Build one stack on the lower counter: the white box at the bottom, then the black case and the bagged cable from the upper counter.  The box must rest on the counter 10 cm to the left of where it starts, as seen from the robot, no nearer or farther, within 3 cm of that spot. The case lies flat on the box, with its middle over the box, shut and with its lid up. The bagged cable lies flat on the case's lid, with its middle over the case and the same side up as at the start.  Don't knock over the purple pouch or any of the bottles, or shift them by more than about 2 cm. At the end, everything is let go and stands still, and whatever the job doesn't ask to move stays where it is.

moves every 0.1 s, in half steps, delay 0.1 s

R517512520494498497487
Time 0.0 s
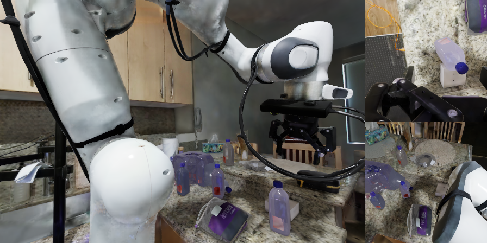C499 R584531358503597524449481584088e470438309

R534526540487498496487
R550536560479496493469
R564544572475496491479
R570544573473496492480
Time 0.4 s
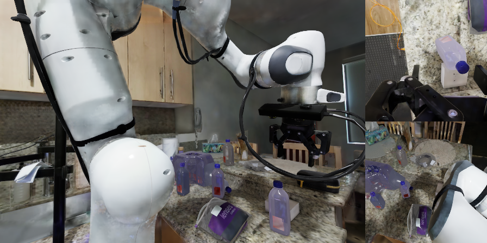C499 R586534363505598519448486584071e474438312

R574546571473496492469
R576544569473496492478
R575542565474496489481
R573544565474498489468
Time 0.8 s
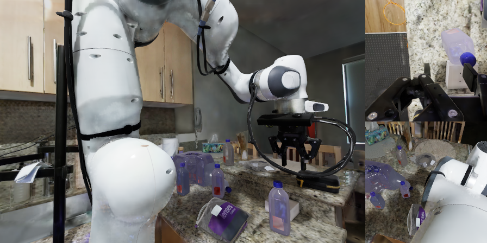C499 R594541373508599507445498583044e484439322

R571548565476498489477
R569550563476498489482
R569556563479498491482
R567560562479498491490
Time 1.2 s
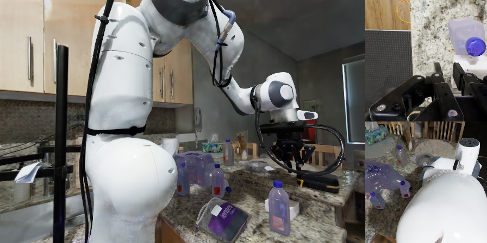C499 R601548382512599496443510581020e494442332

R567560560481498492495
R564566558481498490495
R562568558483498490495
R560568555483498490495
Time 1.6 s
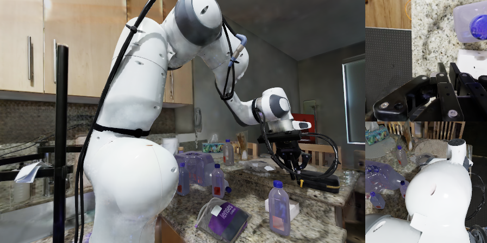C499 R608557390515598487442519579009e504447341

R555566551485498492495
R552560545485498492495
R548550540487498492495
R543540535489498491500
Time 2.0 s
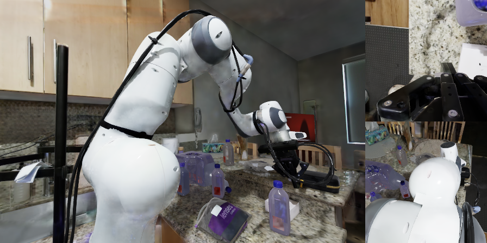C499 R613568396517597481441526576002e511454350

R538530529491500493500
R533522524493500493500
R529516518493500495498
R524514513493500495498
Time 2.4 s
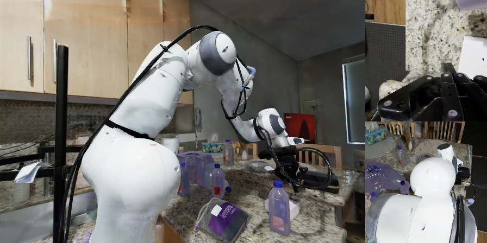C499 R617573400519596478441529575002e515459355

R522512511493500495498
R520512511493500495498
R520512511493500495498
R517508510493502495498
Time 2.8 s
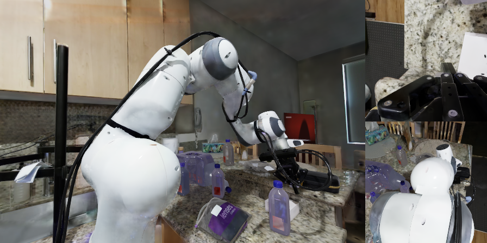C499 R619576402520595476440531574002e516461357

R515504506493502495498
R512500502494502497498
R512496498496502497498
R510494497496502497498
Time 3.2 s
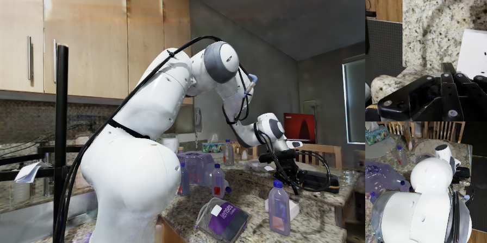C499 R620577403521595476440532574002e517463358

R508494497
R506496497
hold
hold
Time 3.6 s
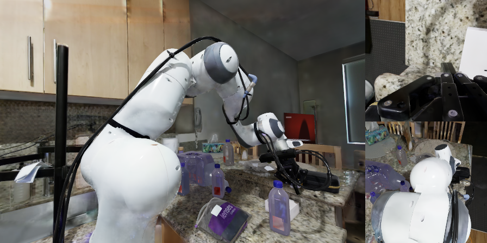C499 R621577403522594475441534574002e517463359

hold
hold
hold
hold
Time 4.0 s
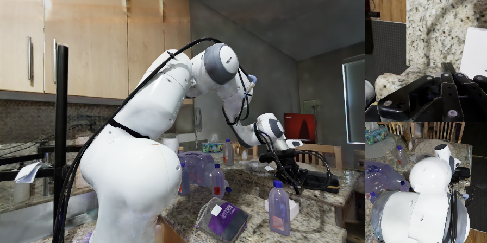C499 R621577403522594474442534574002e518464359

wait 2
R500526498
R499554496
R501578494
R505592493
R508588497
R508580499
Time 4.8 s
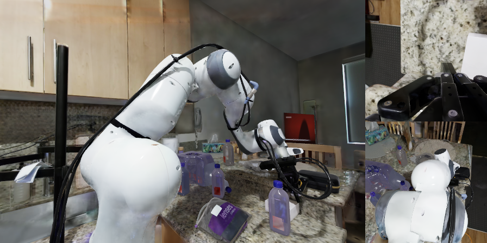C499 R620586401520594472442535573002e520467361

R498552516504492497498
R488526532504488497498
R476508550506482499498
R466500563508480501498
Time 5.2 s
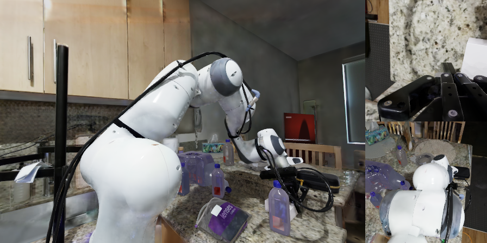C499 R619595402521593471440536571002e521471364

R455502569511480505498
R450502567513482506498
R460500550511486507498
R461498542513490506498
